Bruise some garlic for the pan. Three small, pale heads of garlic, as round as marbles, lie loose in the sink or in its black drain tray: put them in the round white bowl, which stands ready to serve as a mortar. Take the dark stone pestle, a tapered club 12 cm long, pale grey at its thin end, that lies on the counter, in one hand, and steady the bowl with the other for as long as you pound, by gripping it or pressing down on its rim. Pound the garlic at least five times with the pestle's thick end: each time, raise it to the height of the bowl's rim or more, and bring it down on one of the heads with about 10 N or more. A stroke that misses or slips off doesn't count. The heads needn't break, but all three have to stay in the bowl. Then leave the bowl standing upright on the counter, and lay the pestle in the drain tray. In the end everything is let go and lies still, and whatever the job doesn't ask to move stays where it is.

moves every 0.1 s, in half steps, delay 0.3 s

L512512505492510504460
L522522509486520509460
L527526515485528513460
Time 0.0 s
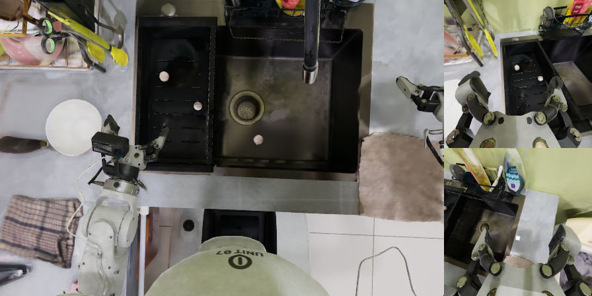C586 R589663287482558580598501522121e615664170 L440689266518526595598502481120e418666128

L529530517481532513466
L535534520477536517477
L539536524477542519490
L539534522479540517500
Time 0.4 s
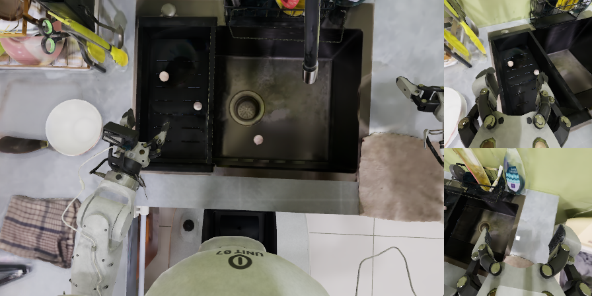C586 R589663287482558580598501522121e615664170 L444694267528535589595504469076e413668132

L531530520481536517500
L533532518479536515500
L533532520479538517500
L533532518481536517500
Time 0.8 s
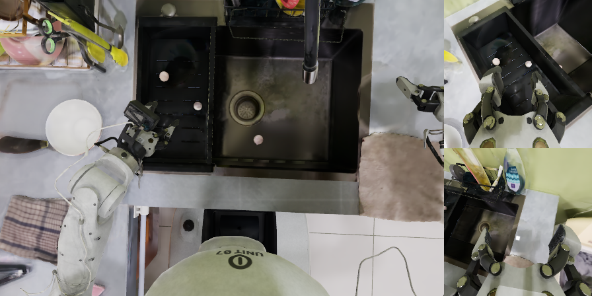C586 R589663287482558580598501522121e615664170 L453703270547556568580506440054e402673151

L533530518481536515500
L525522515485528511500
L515512515492518508500
L506508508496508504500
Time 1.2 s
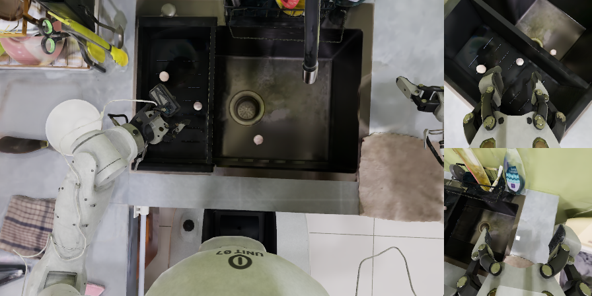C586 R589663287482558580598501522121e615664170 L460711271555571543560502420054e397674170

L502502504
hold
hold
hold
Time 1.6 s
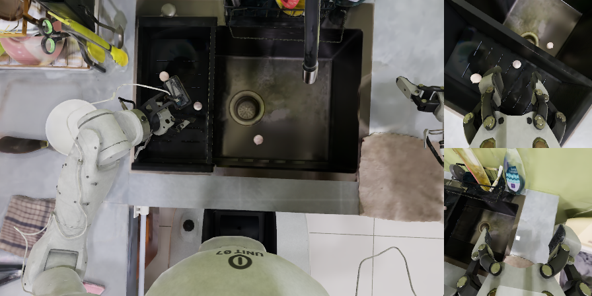C586 R589663287482558580598501522121e615664170 L463714273556576533551500414054e397674181

L506514504
L512526505
L520542509
L523550513
L523550511
L520544509
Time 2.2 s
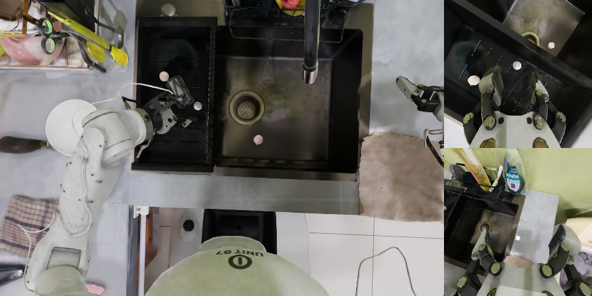C586 R589663287482558580598501522121e615664170 L464717275555576533551500414054e399675181

L516532507
L512522505
L506510504500500500460
L502504502500500500460
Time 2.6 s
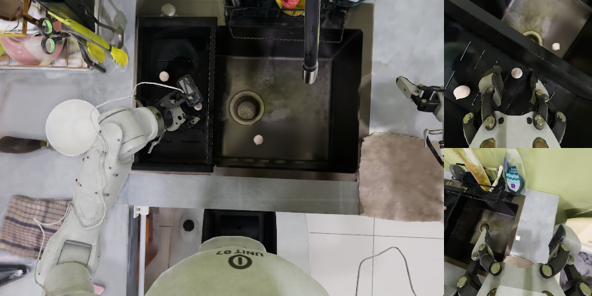C586 R589663287482558580598501522121e615664170 L468726277555576533551500414054e403677183

L500504498500500500460e492496504
L500504498500500500478e492496502
L498504496498502502483
L498504498498502502483
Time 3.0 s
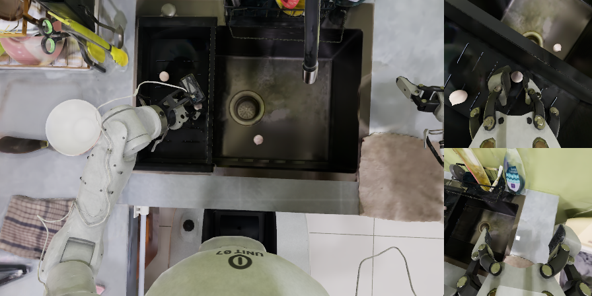C586 R589663287482558580598501522121e615664170 L469728278556576533551500414020e404678184

L500504498500500500483
hold
L500504498
L498504496
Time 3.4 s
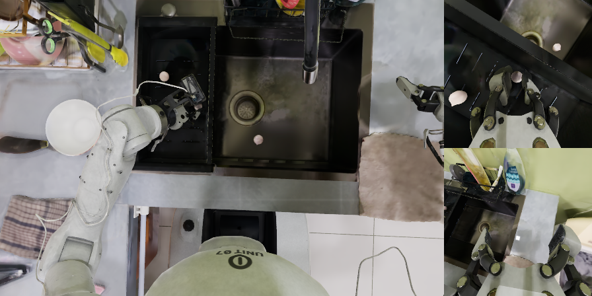C586 R589663287482558580598501522121e615664170 L470728278556576533550500414018e403677184

L498502496
L498502496
L500502498
L500502498
hold
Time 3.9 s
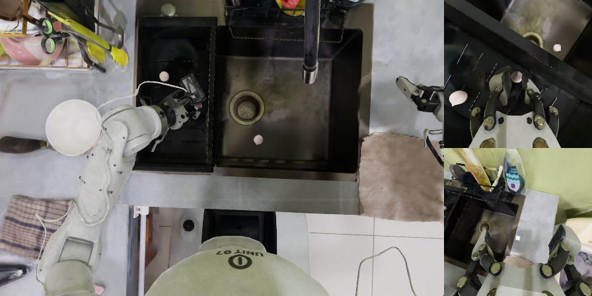C586 R589663287482558580598501522121e615664170 L470728278556576533551500414018e403677184

L490482495
L481464489
L455430490500494502490
L433410491500488504490
L428420498502488506490
L438438499502488506490
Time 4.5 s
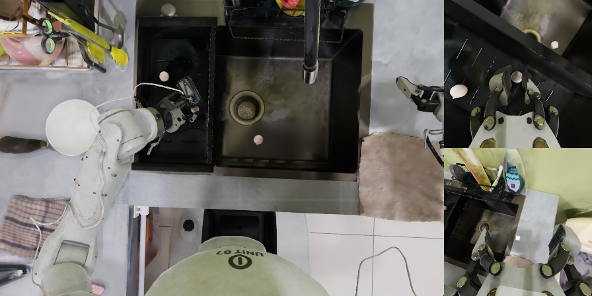C586 R589663287482558580598501522121e615664170 L466724275555577531551499414018e400676182

L432442498500486506490
L420436496498484506490
L420442498498484506490
L430450498500484506490e451450485
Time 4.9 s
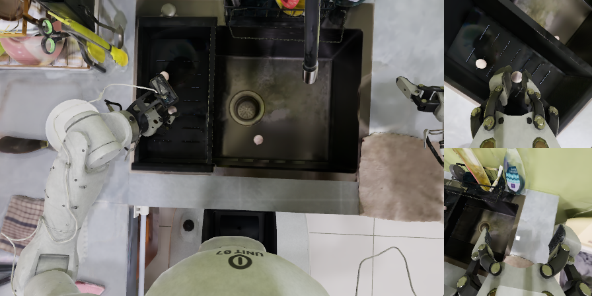C586 R589663287482558580598501522121e615664170 L454713273549580534558499418018e393671179

L426454496498484506490e445440483
L413454492496484508490
L416458494496484508490
L428464494496486506490e461440484
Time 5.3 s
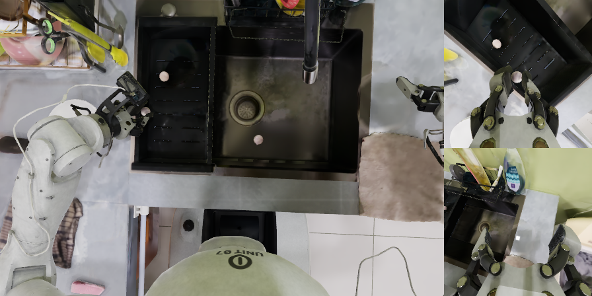C586 R589663287482558580598501522121e615664170 L437702271541583537568499426018e383662175

L421468492494484506490e457428484
L405472487491482511490
L413484486491482511490
L425494490492484508490e481456483
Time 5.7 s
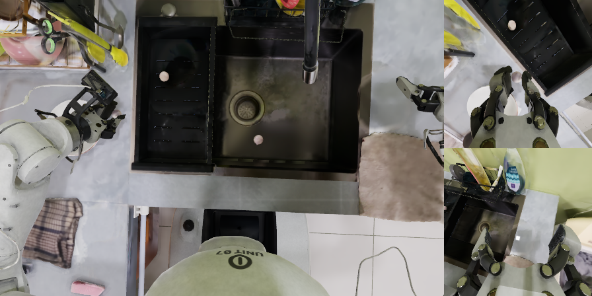C586 R589663287482558580598501522121e615664170 L421696268533587537575499434018e375652171

L429508486492484506490e481452483
L421516482490484509490
L443516485492488504490
L464508494496492502490
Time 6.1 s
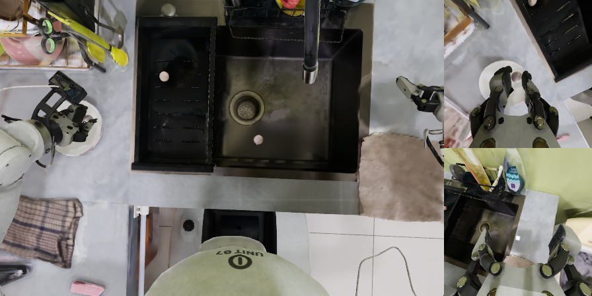C586 R589663287482558580598501522121e615664170 L406694265524591534582499443018e371643168

L484500501e492476498
L496496504e492476500
L500494504
L502494504
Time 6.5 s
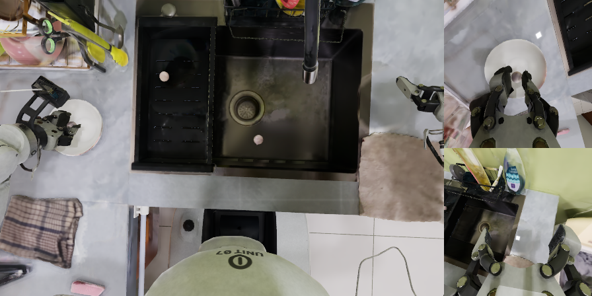C586 R589663287482558580598501522121e615664170 L394698261517594529587499450018e370639166

L502492506
L502492506
L502494506
L502496504
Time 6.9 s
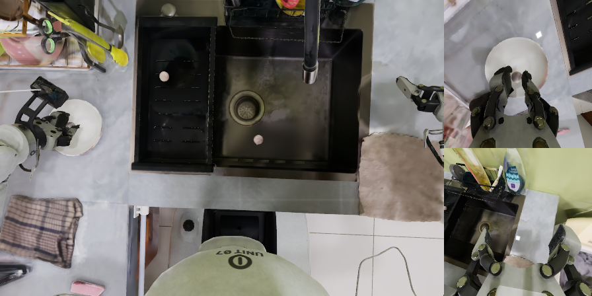C586 R589663287482558580598501522121e615664170 L393698261517594529587500451018e369636166

hold
hold
hold
L502516504
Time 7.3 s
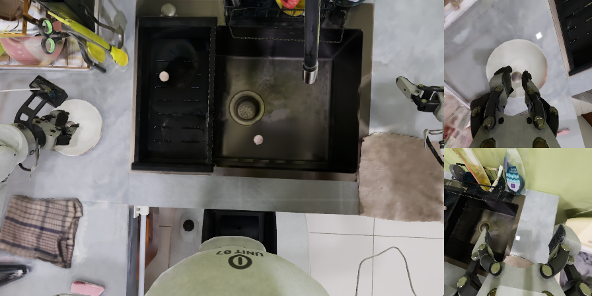C586 R589663287482558580598501522121e615664170 L393697262517594530587500450018e369636166

L504534508
L506554508
L507562510e493482526
L504550508e495486522
L500536504
L500518502498500502514
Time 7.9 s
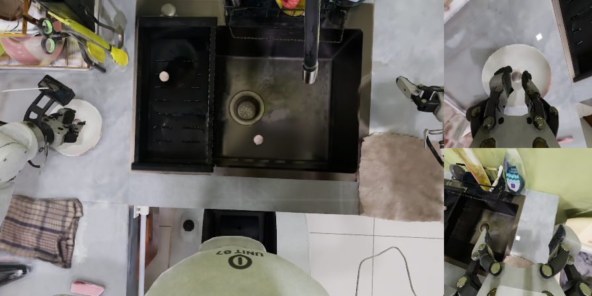C586 R589663287482558580598501522121e615664170 L395704264518593531587500450018e368636168

L498506500500500502514
L496502500500500500512
hold
hold
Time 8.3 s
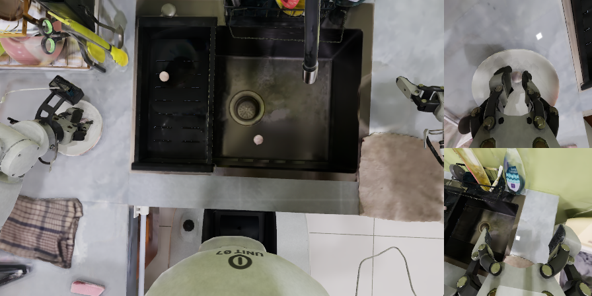C586 R589663287482558580598501522121e615664170 L396710265517594530587500450023e368635171

hold
hold
hold
hold
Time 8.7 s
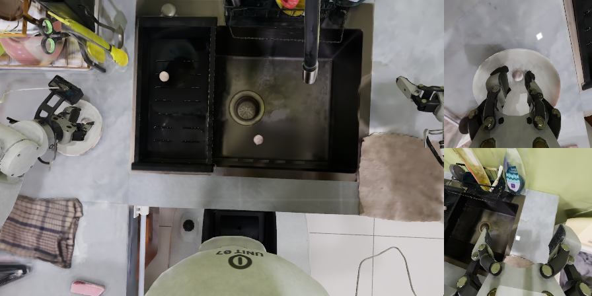C586 R589663287482558580598501522121e615664170 L395710265517594530587500450030e368635171

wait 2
L498480496
L496460492
L508430496506510498500
L524412499510522493500
L541432512516530491527
L551460523520534493527
L569490524526536501517
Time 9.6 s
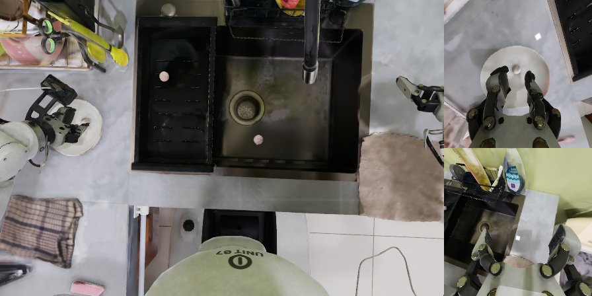C586 R589663287482558580598501522121e615664170 L397701264521593530584499446030e368634168

L582504528532536506500
L583514520524530509500
L573516518519524513500
L575520522515526525500
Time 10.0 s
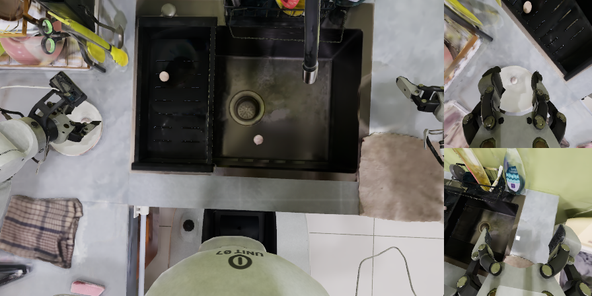C586 R589663287482558580598501522121e615664170 L408694269531587540568509428057e368634169

L585524524512528533500
L579518526510528536500
L580512530508526530500
L570516538504530534500
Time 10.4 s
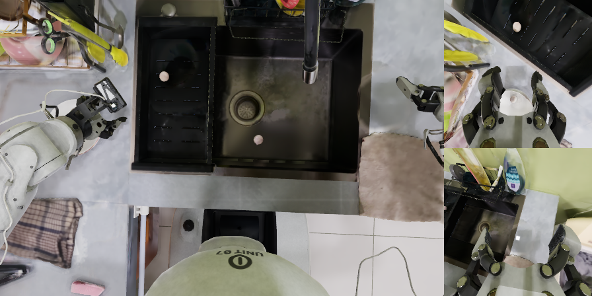C586 R589663287482558580598501522121e615664170 L422699273526585545551527419057e369636176

L570524546500536540500
L557524551492532532500
L547522552485524523500
L523522565475514517500e556484607
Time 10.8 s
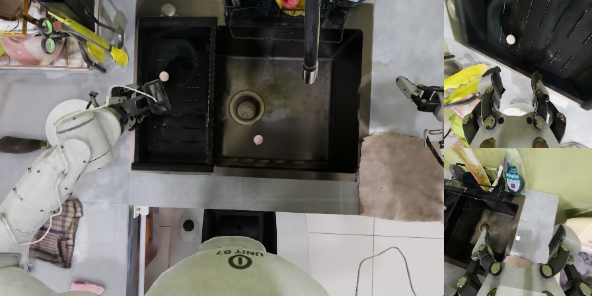C586 R589663287482558580598501522121e615664170 L435704279511589544524540412057e378651191

L518528569467510512500e560464617
L499514564477504511500
L502508542484500507500
L501504518492500502500
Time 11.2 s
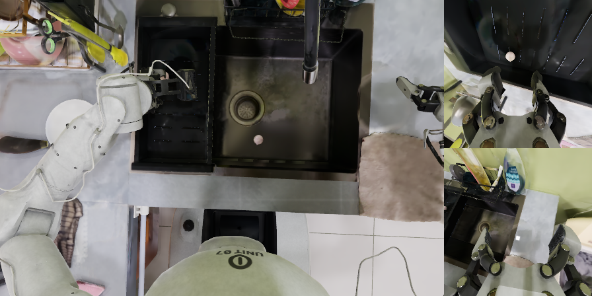C586 R589663287482558580598501522121e615664170 L444710289504596527503527404057e391656210

L498500508e501482514
Le492484506
L494500502
hold
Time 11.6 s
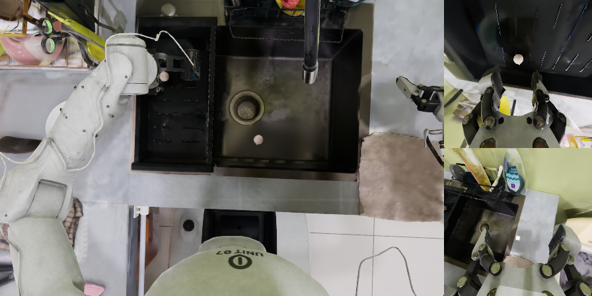C586 R589663287482558580598501522121e615664170 L445712296500598518501518402057e398652222

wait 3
L498516502
L498530504
L502550502
L502560502e504492508
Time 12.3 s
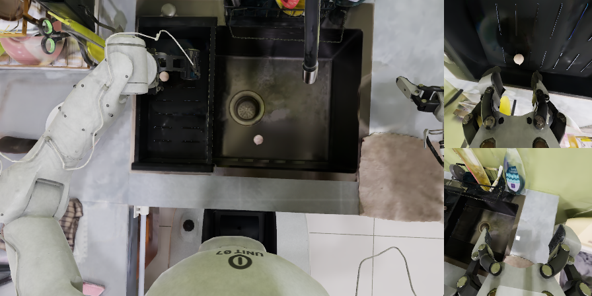C586 R589663287482558580598501522121e615664170 L444712296500598518501518402057e397650222

L502560500e501484512
L490548507
L494534506
L502526500
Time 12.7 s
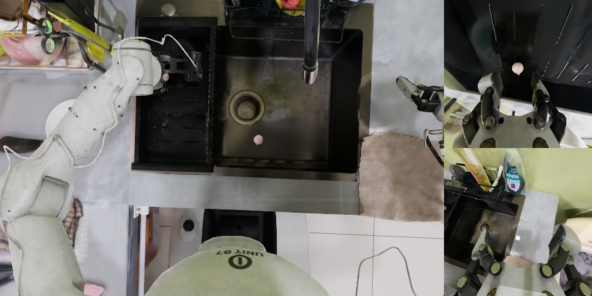C586 R589663287482558580598501522121e615664170 L445721297501598518501518402057e399652222

L504514498498500500460e500490508
L502506498498500500460e498486508
L498498502500500500460
L498498502500500500475
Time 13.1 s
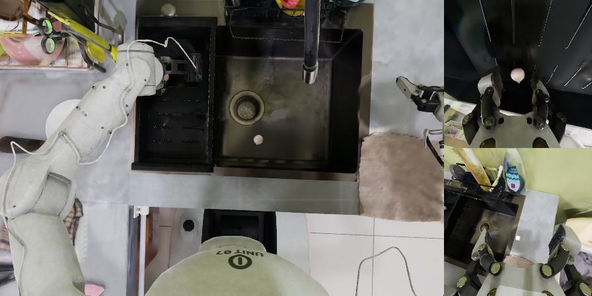C586 R589663287482558580598501522121e615664170 L444728298500598518501518402051e400651223

L500498502500500500480
L500498502500500500480
L502500500500500500480
hold
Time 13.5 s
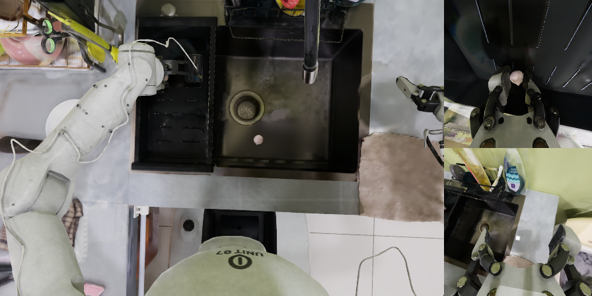C586 R589663287482558580598501522121e615664170 L444729298500599517501517401021e400650224

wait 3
L500478498
L500456494
L501436490500498506490
L503430482497494514490e493452522
L502430466488484531490e516436547
L492430454482476547490
L485432447477472555490
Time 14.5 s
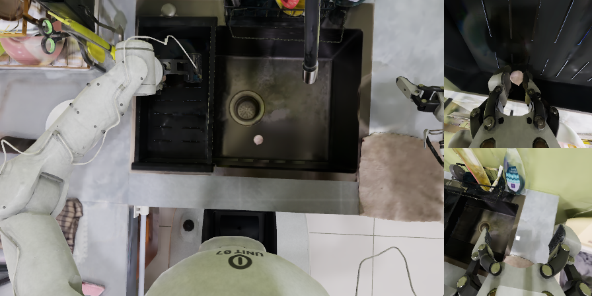C586 R589663287482558580598501522121e615664170 L444720295496599515503515401021e399645226

L451426448476468569490e632292581
L425420450482460575490e657310554
L411416451488456577490e670344525
L410426463503464562490e612392502
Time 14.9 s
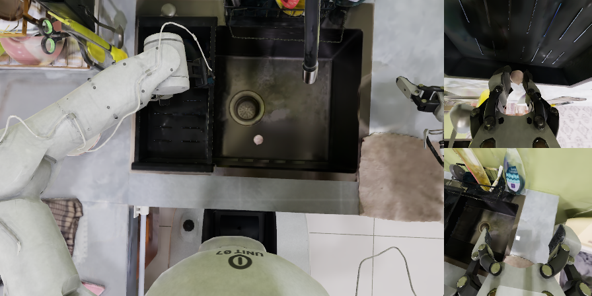C586 R589663287482558580598501522121e615664170 L446710282470595495517500401021e409624238

L425444476514478541490
L424464454527482513490
L411470437540482496490
L401470441541480480490e386390422
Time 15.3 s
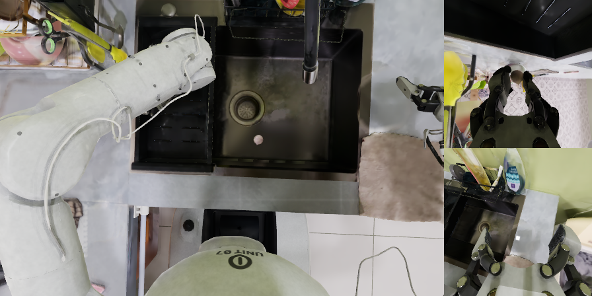C586 R589663287482558580598501522121e615664170 L432697272438575477541506409021e430597243

L411480451538482464490e367412401
L422486466532482462490
L439496473524482463490
L437504479526476453490
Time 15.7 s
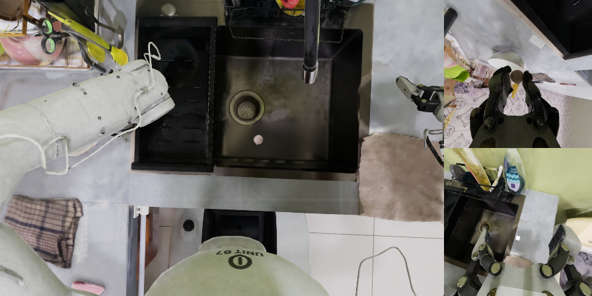C586 R589663287482558580598501522121e615664170 L418693263443581488552525418021e417582235

L427510480529468440490
L431512484525468441490
L443510489521470445490e412584348
L460504498516480463490e459546408
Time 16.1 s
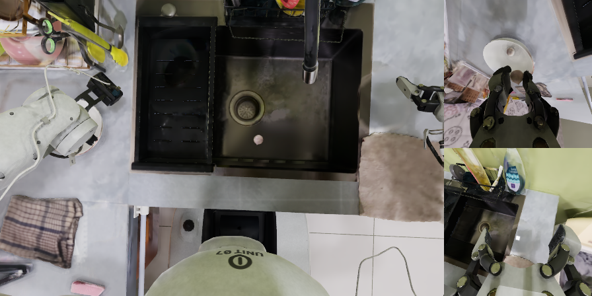C586 R589663287482558580598501522121e615664170 L401692258475597503572521434021e387578208

L476500503511486477490
L488498503505494490490
L492500500
hold
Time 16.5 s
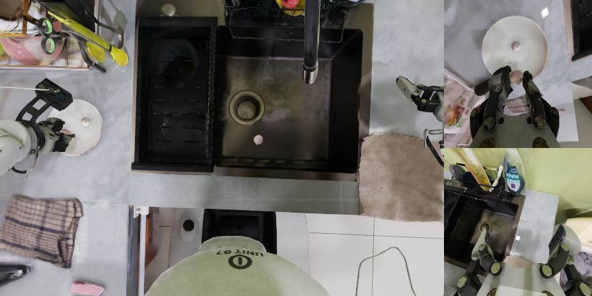C586 R589663287482558580598501522121e615664170 L391694255506599514586502449021e370589183

hold
hold
L500516504
L502534504
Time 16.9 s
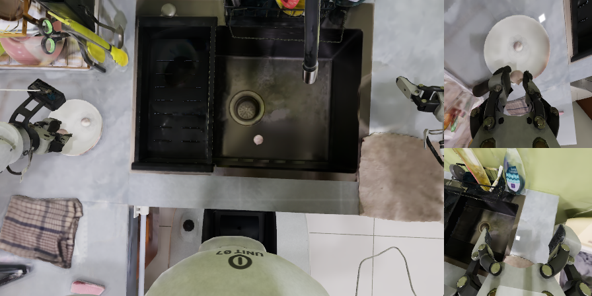C586 R589663287482558580598501522121e615664170 L390694255509598515587500451021e370589181

L506554504
L506564504
L506552502e488552509
L506536500e494536506
L502518502500500500514
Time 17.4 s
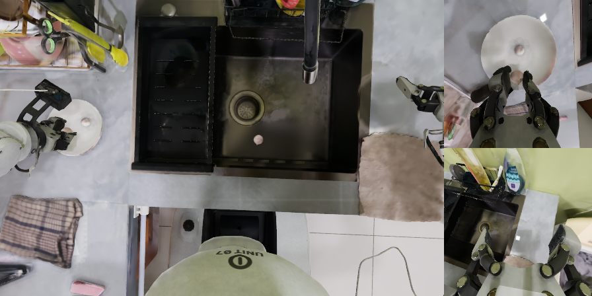C586 R589663287482558580598501522121e615664170 L390702257508598516587501450021e368595182

L502508498498498498514
L500502500500500500512
hold
hold
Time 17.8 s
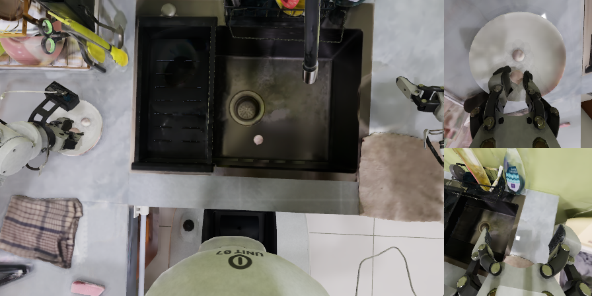C586 R589663287482558580598501522121e615664170 L390708257508598516587501450022e367603183

hold
hold
hold
hold
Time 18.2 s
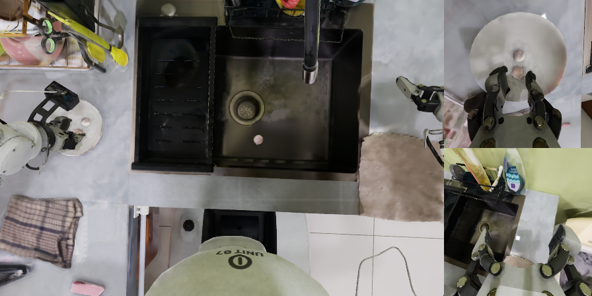C586 R589663287482558580598501522121e615664170 L390708257508598516587501450034e367602183

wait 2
L500480498
L498462496
L484434497504512496500
L474420491508524492500
L456438494509530487500
L450466495507532482500e509476487
L446480495494508470500e498504506
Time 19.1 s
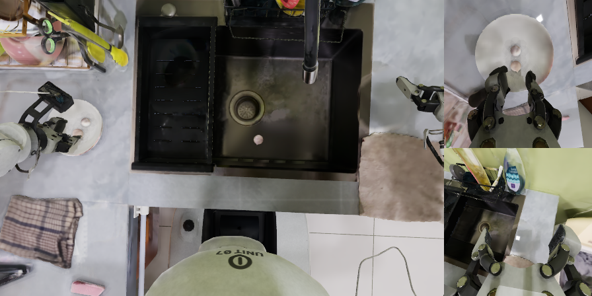C586 R589663287482558580598501522121e615664170 L390699255513598516583498445034e369592183

L444478497484484465500
L450488505483470475500
L460498508481464485500
L470508510482458491500
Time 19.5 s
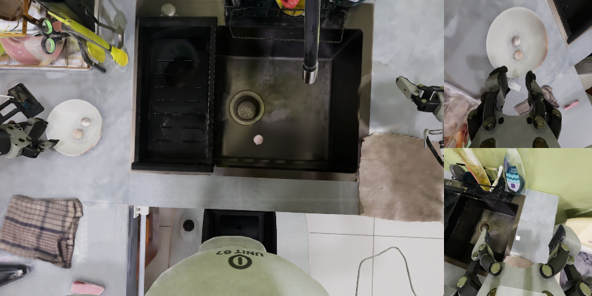C586 R589663287482558580598501522121e615664170 L382691254534593513573483434034e371586182

L471514514482454497500
L475518515482452501500
L477518519484452505500
L485514513490466505500
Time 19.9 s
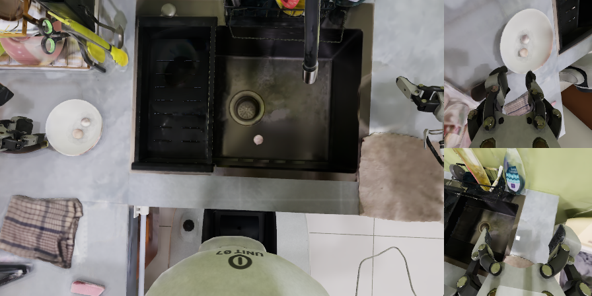C586 R589663287482558580598501522121e615664170 L375691256541590512586466461034e371589187

L490508509494480502500
L496504504498492500500
hold
hold
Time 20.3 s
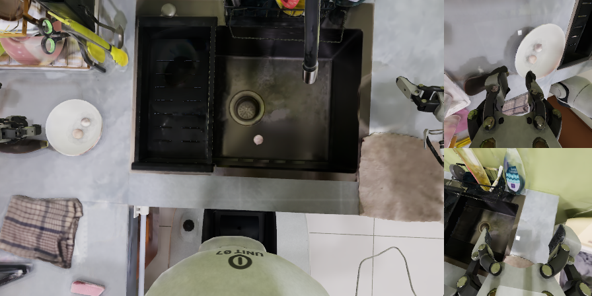C586 R589663287482558580598501522121e615664170 L371694259535592515594466490034e372588191

hold
L506516504
L512536507
L518548505
L518550505
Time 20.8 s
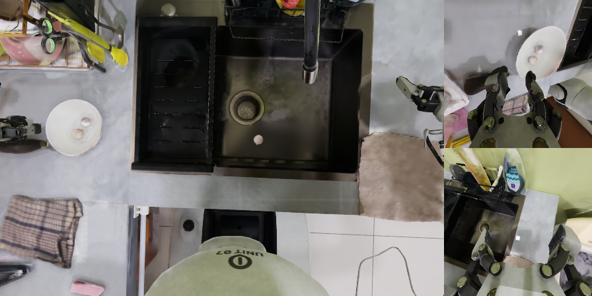C586 R589663287482558580598501522121e615664170 L371695259535593515594466492034e372589191

L516544505
L514536503
L506520502498500500466
L502508500498500500466
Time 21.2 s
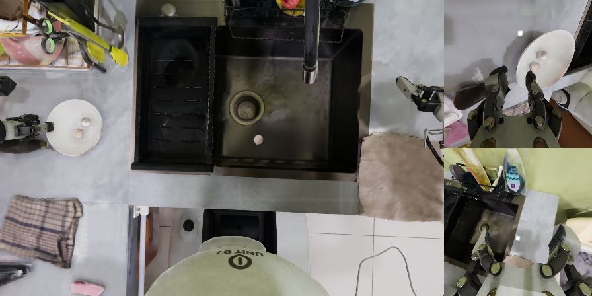C586 R589663287482558580598501522121e615664170 L374703261535592516594466492034e371594193

L500500500500500500479
L498500498500500500495
L496502498500500500495
L498502498500500500495
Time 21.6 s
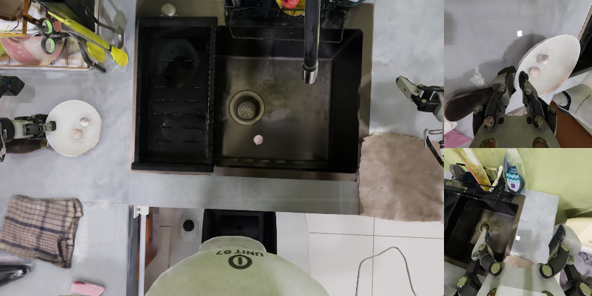C586 R589663287482558580598501522121e615664170 L376707261535592515594465492006e371596195

hold
hold
hold
hold
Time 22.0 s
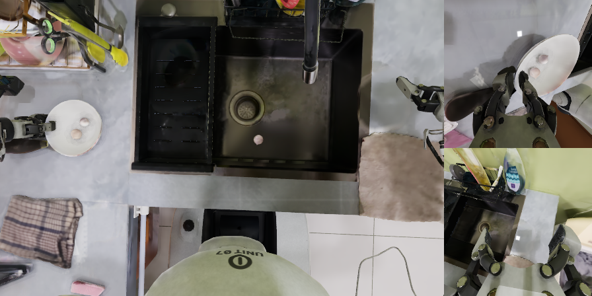C586 R589663287482558580598501522121e615664170 L376707262535592515593465492005e371596195

L500480498
L502460498
R486516497494492496460 L526456501500506500496
R470530492487486491460 L548464500502512500500
R443560485475472483460 L582478494502520498500
R423580478469460476468e538438542 L604488489502526498500
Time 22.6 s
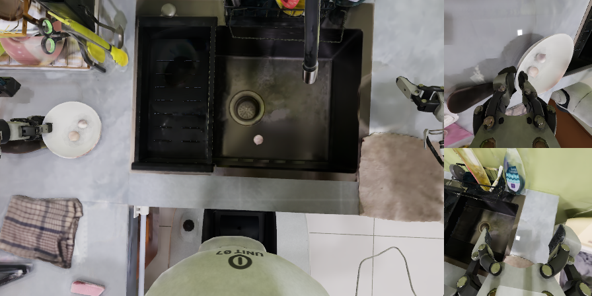C586 R589663287482558580598501522121e615664170 L375704260535593514594466493004e371595193

R417592474467456474480e531444552 L615490484502528498497
R419592474469454474491 L617490484502526498497
R425582476475458477500 L615490484502524498497
R429570482481464483500 L613492482502524496497
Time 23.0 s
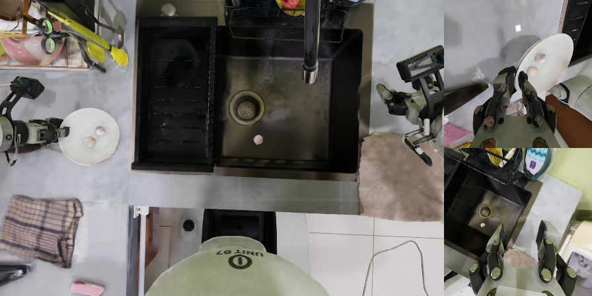C586 R576677283474574562590494544064e620657176 L391701257536593509592467480004e373589193

R441560483485468487500e486502545 L595494481500520496497
R447552485487472489500e492494540 L579496484500516498497
R443566479487464485500 L589496481500518498497
R426586472485454483500 L607494474500522498497
